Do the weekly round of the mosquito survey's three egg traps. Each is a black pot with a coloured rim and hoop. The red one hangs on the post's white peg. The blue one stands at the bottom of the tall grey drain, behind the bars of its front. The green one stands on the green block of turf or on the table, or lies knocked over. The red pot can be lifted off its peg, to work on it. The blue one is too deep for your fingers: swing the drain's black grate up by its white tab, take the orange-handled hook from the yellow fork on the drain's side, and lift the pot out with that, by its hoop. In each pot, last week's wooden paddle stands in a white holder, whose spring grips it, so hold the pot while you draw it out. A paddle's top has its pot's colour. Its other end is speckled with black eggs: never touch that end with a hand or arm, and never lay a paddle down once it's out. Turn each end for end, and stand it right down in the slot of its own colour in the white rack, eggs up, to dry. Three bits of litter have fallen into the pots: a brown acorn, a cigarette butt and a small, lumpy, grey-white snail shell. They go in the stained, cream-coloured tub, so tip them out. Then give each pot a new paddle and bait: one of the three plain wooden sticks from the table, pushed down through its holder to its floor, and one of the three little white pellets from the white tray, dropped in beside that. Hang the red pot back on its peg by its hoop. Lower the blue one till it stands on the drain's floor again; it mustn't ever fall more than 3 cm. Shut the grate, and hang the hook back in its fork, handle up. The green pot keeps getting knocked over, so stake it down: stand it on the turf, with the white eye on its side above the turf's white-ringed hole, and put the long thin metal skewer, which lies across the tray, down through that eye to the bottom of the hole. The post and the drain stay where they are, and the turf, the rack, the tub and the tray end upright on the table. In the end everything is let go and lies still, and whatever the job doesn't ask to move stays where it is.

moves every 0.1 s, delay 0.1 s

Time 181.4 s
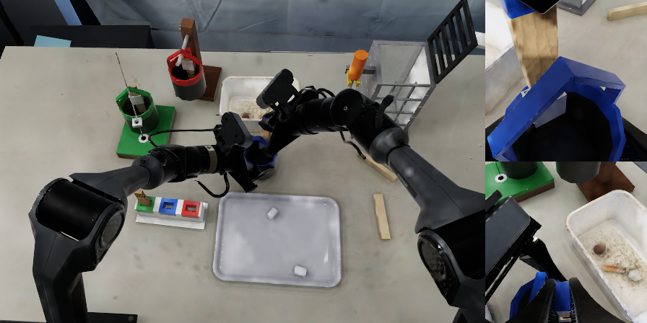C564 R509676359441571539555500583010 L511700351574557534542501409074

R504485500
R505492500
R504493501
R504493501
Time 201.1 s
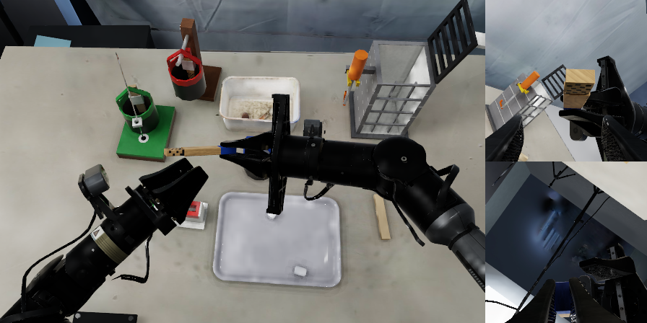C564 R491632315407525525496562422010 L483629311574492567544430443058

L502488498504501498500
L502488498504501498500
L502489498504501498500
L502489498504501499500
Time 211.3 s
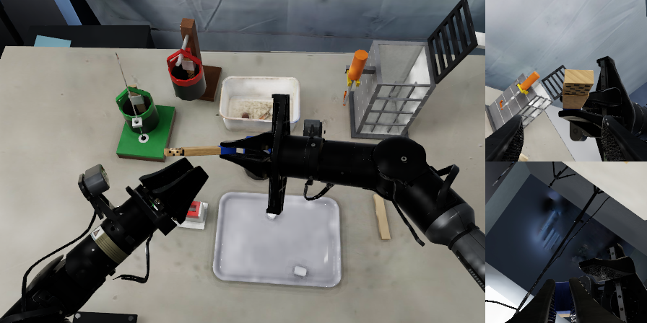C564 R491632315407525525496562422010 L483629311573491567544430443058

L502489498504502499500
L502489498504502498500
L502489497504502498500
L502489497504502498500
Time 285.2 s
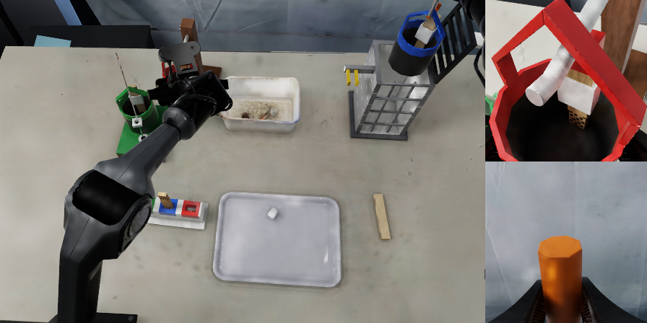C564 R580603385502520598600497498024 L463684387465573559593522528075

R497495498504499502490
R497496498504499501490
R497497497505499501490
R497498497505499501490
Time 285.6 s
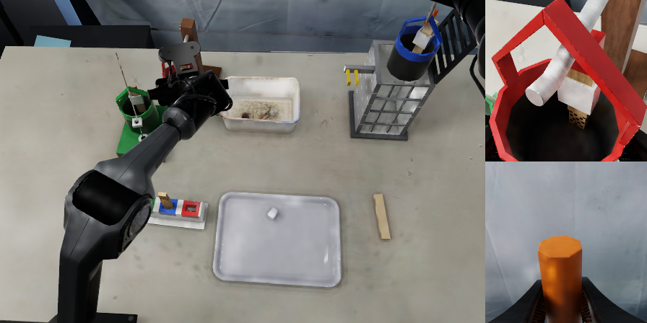C564 R581606385502521598600497498024 L463684387465573559593522528075

R496498497505499501490
R496498498505499502490
R496498498505499502490
R496503498505499502490
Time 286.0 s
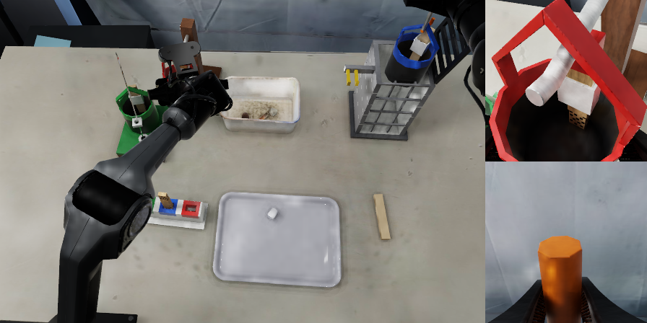C564 R581611385502521598600497498024 L463684387465573559593522528075

R496508498505499502490
R496514498505499502490
R496516498505499502490
R496515498506499501490
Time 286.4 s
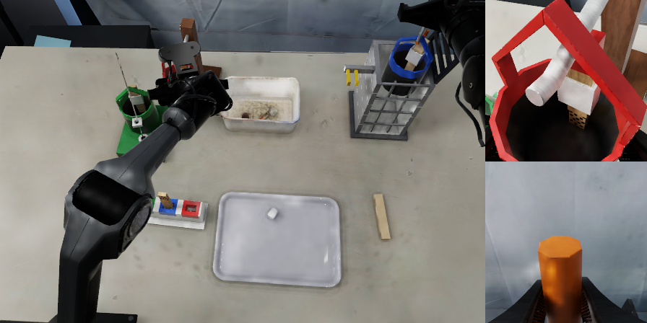C564 R581620385502522598600497499024 L463684387465573559593522528075

R495512499506499501490
R495511499506499502490
R495512499506499502490
R495508499505500502490
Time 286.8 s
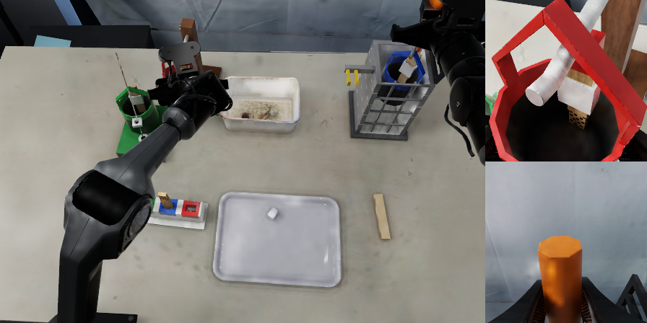C564 R581628384502521598600497499024 L463684387465573559593522528075

R495505500505500502490
R495500501505501501490
R496498501504501502490
R497498501504502502490
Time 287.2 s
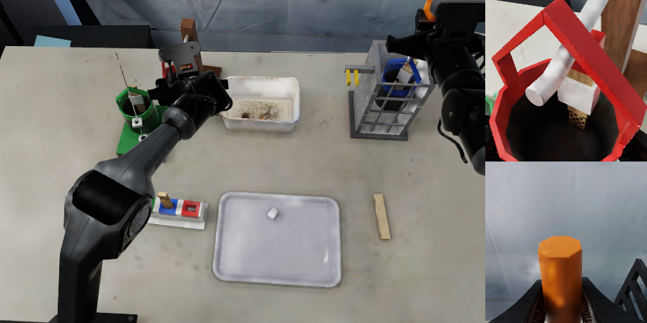C564 R580632384502519598600497498024 L463684387465573559593522528075

R499499501503502502490
R499505502503504501490
R499511502503505501490
R498520502503507501490
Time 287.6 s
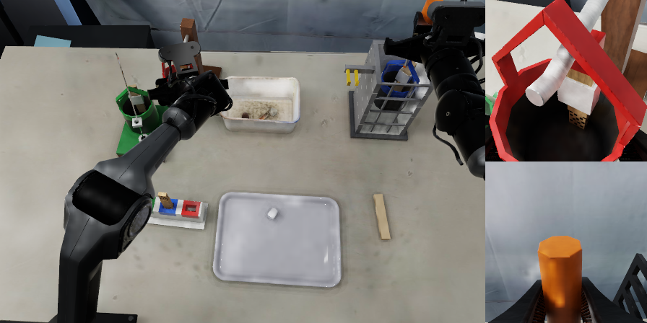C564 R580635384505519598600497495024 L463684387465573559593522528075

R499525502502508502490
R500527502502509501490
R501526502502509501490
R501520501503506501490
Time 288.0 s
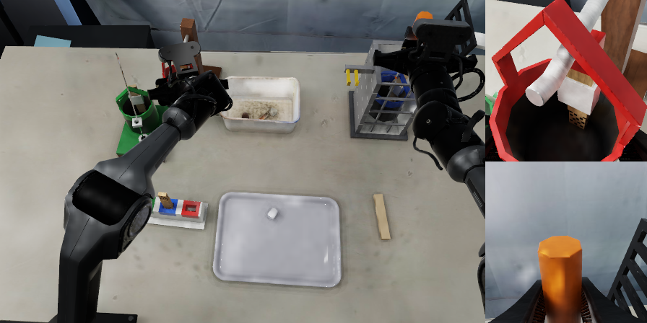C564 R580645384512519597599498488024 L463684387465573559593522528075

R501514501503504501490
R500509501503502501490
R499507501503502500490
R499506501
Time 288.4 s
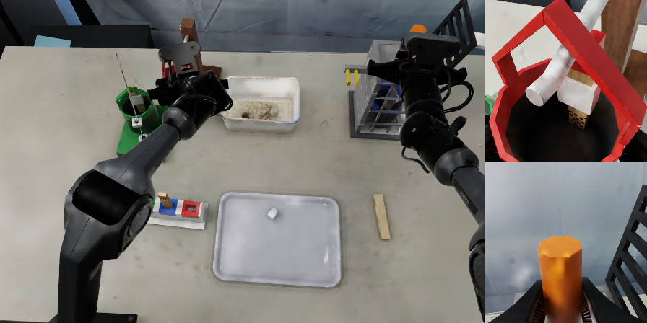C564 R580651384515519597599498485024 L463684387465573559593522528075

R499507501
R498508500
R497512500
R496515499
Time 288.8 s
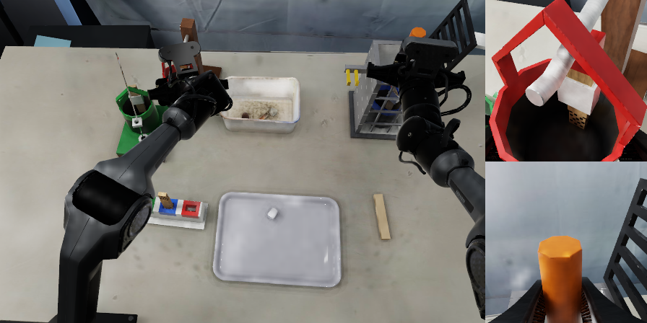C564 R581653384516516597599498484024 L463684387465573559593522528075

R496517499
R496513499
R497508499
R497504500
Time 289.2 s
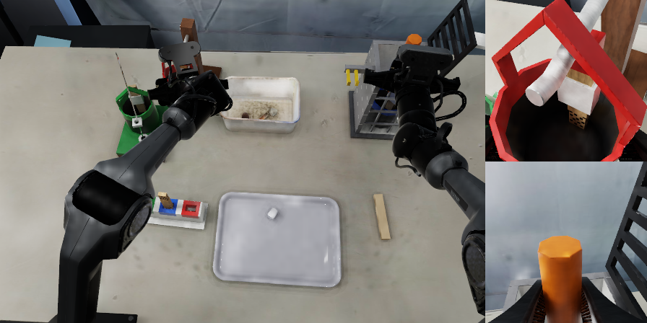C564 R580656383516516597599498484024 L463684387465573559593522528075

R497503500
R498504500
R498503500
R498503500
R498504500
R498504500
R498504500
R498504500
R498504500
R498503499
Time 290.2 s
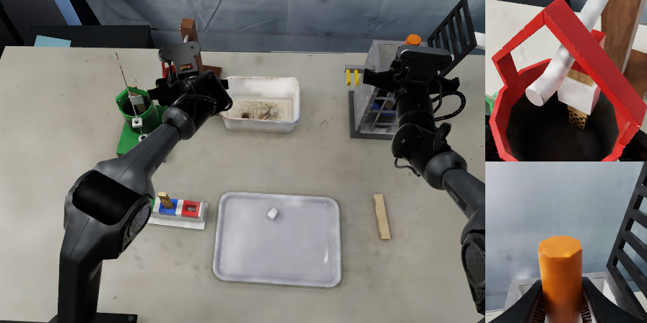C564 R580656384516516597599498484024 L463684387465573559593522528075

R499502499
R500502499
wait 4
R496500497500500501490 L499501495
R493500493 L499501490
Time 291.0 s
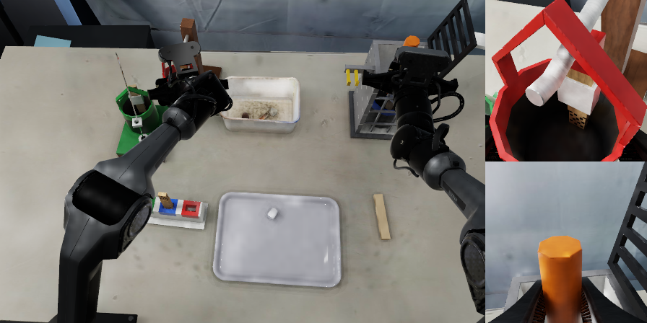C564 R579657383516516597599498484024 L463685386465573559593522528075

R491499491 L499501486500501500490
R490497490 L499499486
R490493490 L500498486
R490493490 L500498486
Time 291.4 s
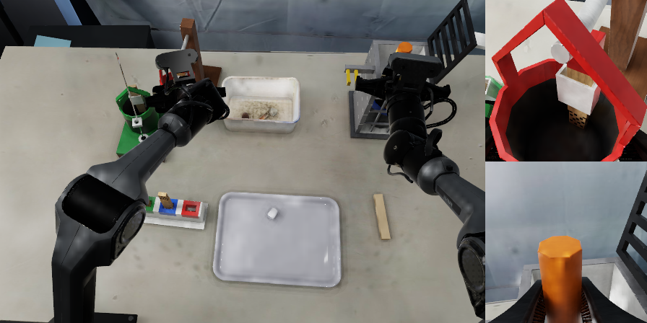C564 R576659381516518597599499484024 L462685382465574558594523527075

R493489492 L500499484501501499490
R497484494 L499500481
R499479496 L499500478502501499490
R500476498 L499500477502502500490
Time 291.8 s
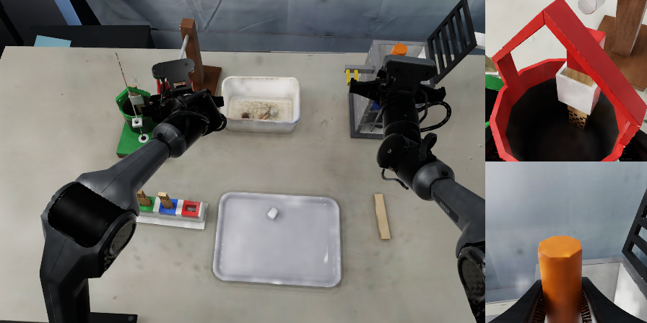C564 R574656379516516597599498484024 L461685374467574558594522526075

R499475499 L505496480504509499490
R498473500 L510493484506516498490
R498465500500499501490 L522491481508526495490
R499458499 L531491477509534494490
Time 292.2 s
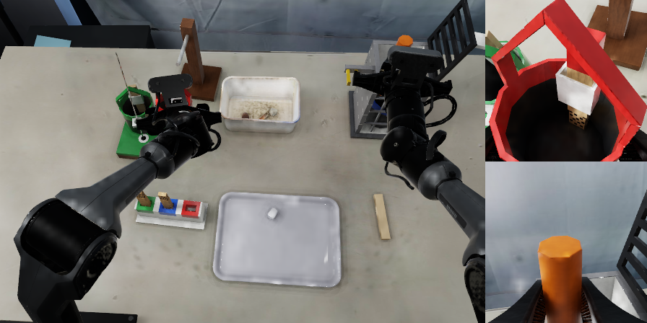C564 R574650379517517597599498483024 L462684368475573564597520516075

R499453499 L540496472507539493490
R499451499 L546500468505540493490
R499458499 L547504470504538494490
R499464498 L546506473503536494490
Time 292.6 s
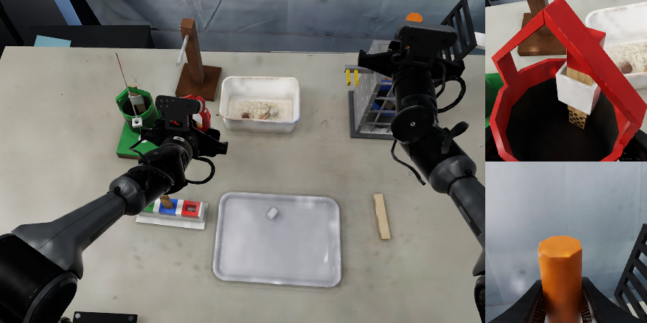C564 R573635379517516597599499483024 L477683356515568572595510471075

R498473496499498501490 L546507479502533495490
R497477495 L545507483501531495490
R491485482500496501490 L548509489502532496490
R485492470501495501490 L551514492502534496490
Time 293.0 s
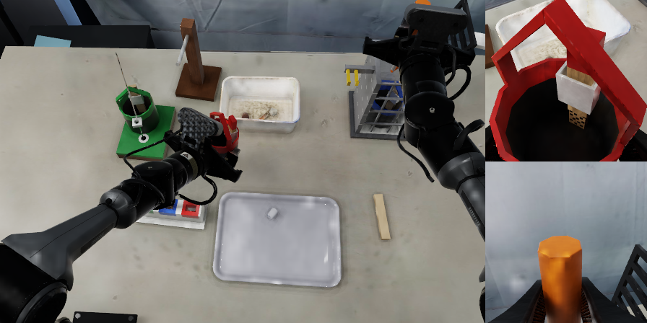C564 R574630378518518597598498482024 L490684349541565564581506442075

R480502462502495501490 L556519498503538495490
R478510460501495500490 L560520503505540493490
R481516469501496500490 L554520504506538492490
R484520478501497500490 L547521504506535491490
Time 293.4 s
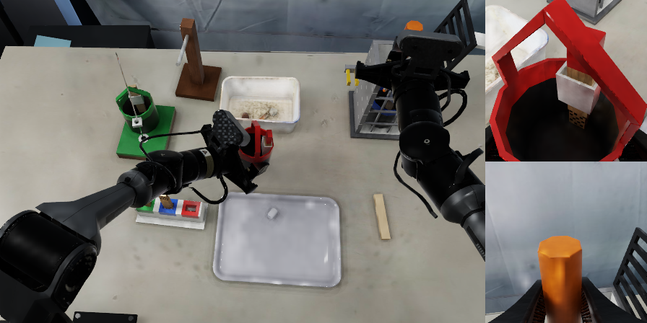C564 R567634365513518597599499487024 L511690347571559539545505411075

R482527490502497500490 L533525503505526492490
R480533498502498499490 L522529502503519493490
R476538506502497499490 L512528501502510496490
R474542511501496499490 L506524502500504497490
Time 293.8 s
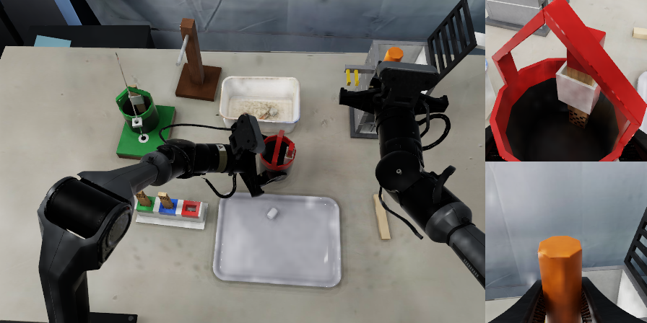C564 R561644363512517598599498488024 L520699346582553522521507403075

R478534515500496500490 L503517504
R483524517501497501490 L502512504499499497490
R490511520 L502507504499499497490
R495500523 L502503503499499497490
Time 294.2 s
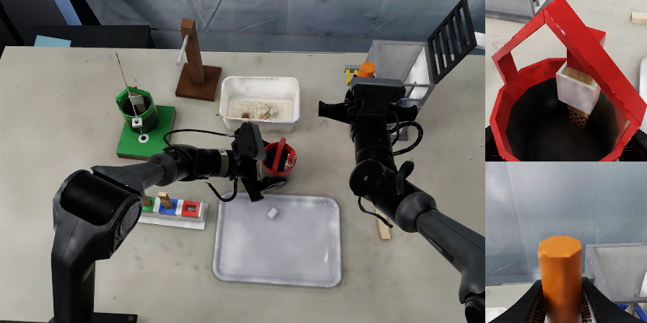C564 R555656368508518598600498492024 L520704346582552521520507402075

R498494517 L501502503
R501494510 L501502503
R501496505 L501502503
R501497504 L501502503
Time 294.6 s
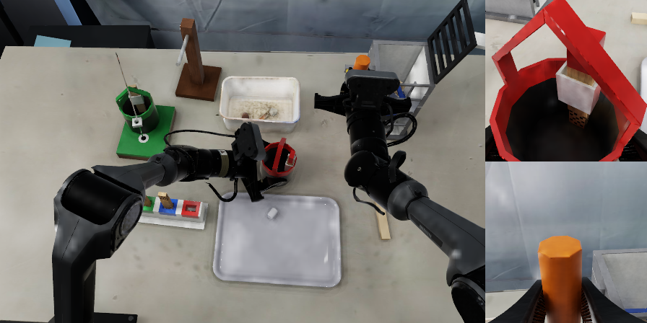C564 R555655371508517598600499492024 L520704346583552521520507402075

R501497504 L501502503
R501498503 L500502502
R501498503 L500502502
R500499502
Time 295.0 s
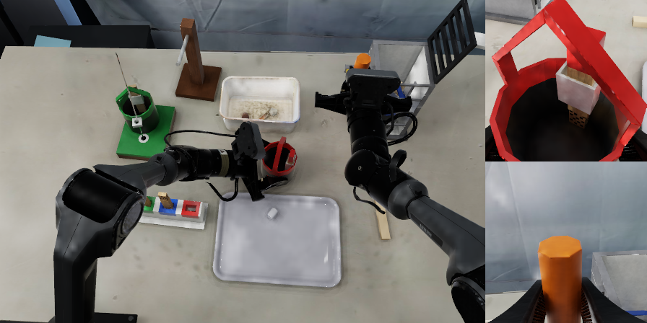C564 R555655372508516598600499492024 L520704347584551521521506402075

R500499502
R499499502
R499499502
R499499502
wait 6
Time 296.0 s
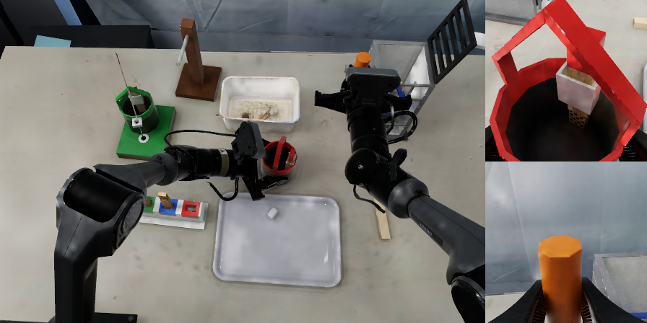C564 R555654372508516598600499492024 L521704347584550521521506402075

hold
hold
R500500502
R500500504499500499490
R500501506
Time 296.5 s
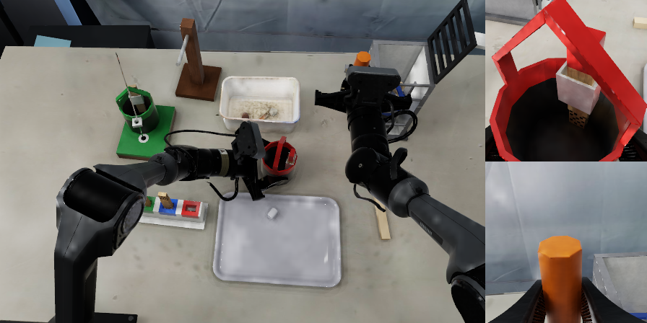C564 R555654373508517598600499492024 L521704347584550521521506402075

R501501506
R501501506
R501501506
R501500507
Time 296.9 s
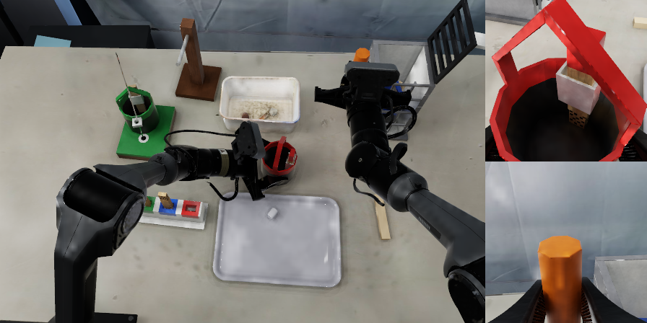C564 R555654375508517598600498492024 L521704347584550521521506402075

R501501507
R501501504
hold
hold
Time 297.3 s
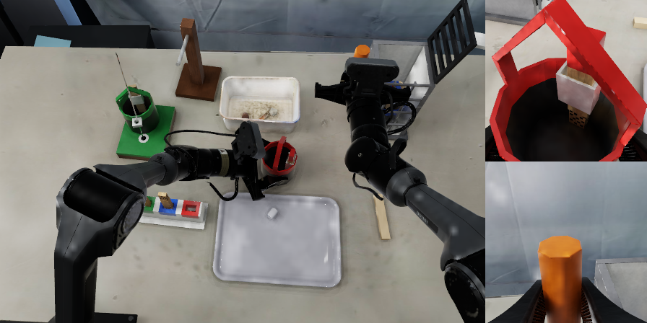C564 R555655377508517598600499492024 L521704347584550521521506402075

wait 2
R500500503
R500501507
R500503508
R500506508
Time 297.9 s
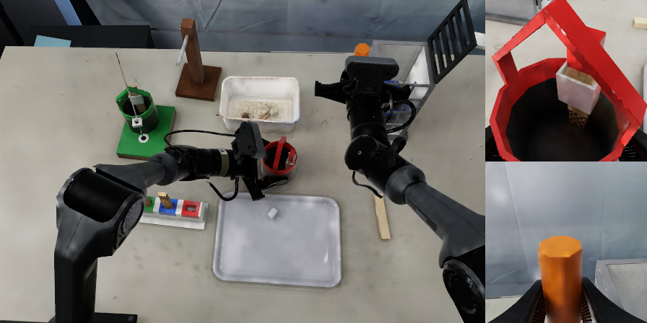C564 R555655378508517598600499492024 L521704347584550521521506402075

R500510505
R500512502
R500510501
R502509499
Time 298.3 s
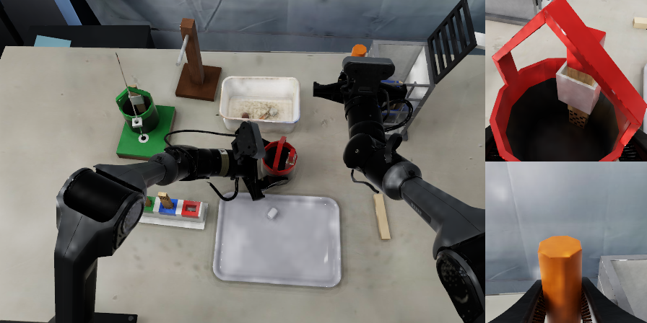C564 R555658380507518598600498493024 L521704347584550521521506402075

R502509499
R502509498
R502507498
R502504498
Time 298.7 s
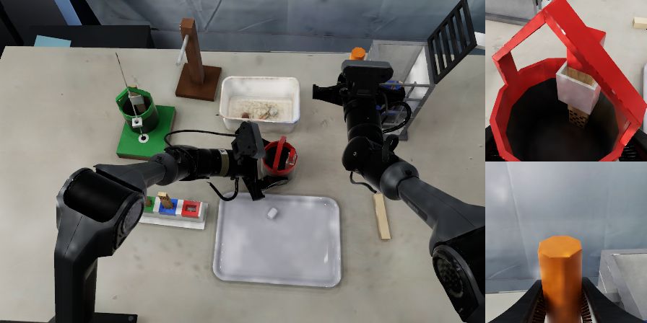C564 R555661380507518598600498493024 L521704347584550521521506402075

R502502498
R502501498
R502501498
R502501498
R502501498
R502501498
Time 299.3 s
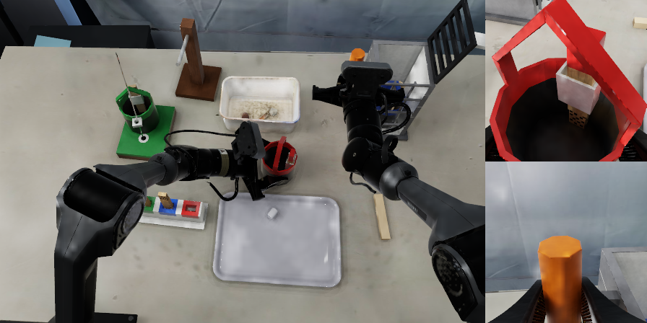C564 R555661380507518598600498493024 L521704347584550521521506402075

R501501498
hold
hold
hold
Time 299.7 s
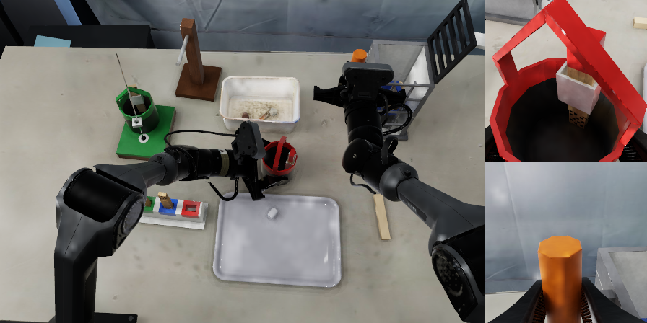C564 R556661380508517598600498492024 L521704347584550521521506402075

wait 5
R499501500500500500519
R500501500500500500519
R500501500500500500515
hold
